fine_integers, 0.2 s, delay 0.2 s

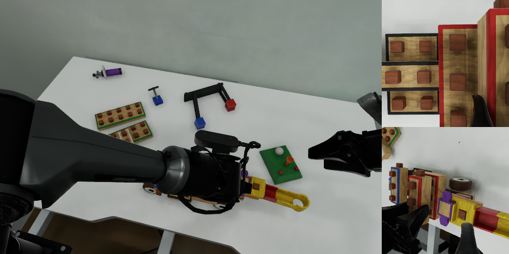R 288 -234 225, 13 63 -77, 9 -78 -62, 53. L 235 -31 125, 34 0 -94, -2 -100 -1, 31. Camera 21 -22 643, 56 12 -82, 21 -98 0
28840,-23401,22466,-24578,-540,-2021,5284,23463,-3138,12545,-30880,301,-5395,3124

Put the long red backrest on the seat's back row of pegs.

28843,-23402,22468,-24582,-538,-2021,5261,23482,-3295,12032,-30921,268,-5406,0
